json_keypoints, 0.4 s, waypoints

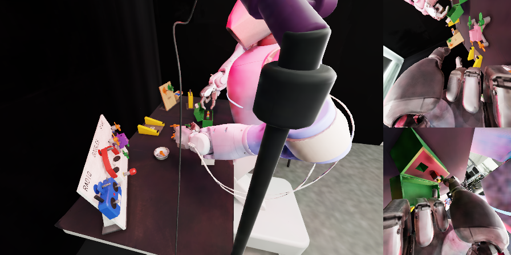R 273 -165 99, -10 52 -85, -98 -19 0, 30, tips -52 -69 199, -48 -107 199, -28 -75 101, -8 -76 93, 11 -84 84. L 353 163 160, 0 -95 -31, 90 13 -43, 27, tips -48 77 195, -46 112 194, -28 79 96, -7 80 91, 13 87 82. Camera 236 816 597, 12 -82 -55, -99 -15 0
{"right": {"points": [285.0, -227.6, 200.9, 297.8, -160.3, 99.2, 248.4, -170.1, 98.9], "thumb": [-52.1, -68.7, 199.2], "index": [-47.9, -107.0, 199.2], "middle": [-28.2, -74.5, 100.8], "ring": [-8.4, -76.0, 92.8], "little": [11.3, -83.9, 83.7]}, "left": {"points": [353.1, 277.4, 196.2, 373.9, 166.3, 149.5, 331.6, 160.0, 169.6], "thumb": [-47.7, 76.9, 194.8], "index": [-45.9, 112.2, 193.6], "middle": [-27.7, 78.8, 96.3], "ring": [-6.8, 80.2, 90.7], "little": [12.5, 86.6, 82.2]}}

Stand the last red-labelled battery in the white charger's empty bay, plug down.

{"right": {"points": [286.8, -222.4, 203.0, 298.2, -158.2, 99.0, 247.5, -170.5, 98.9], "thumb": [-51.8, -69.3, 199.1], "index": [-47.6, -106.2, 198.9], "middle": [-28.1, -74.5, 100.9]}, "left": {"points": [372.7, 273.4, 194.7, 398.6, 158.6, 160.7, 355.9, 152.3, 186.0], "thumb": [-47.5, 77.3, 194.6], "index": [-45.7, 111.7, 193.5]}}
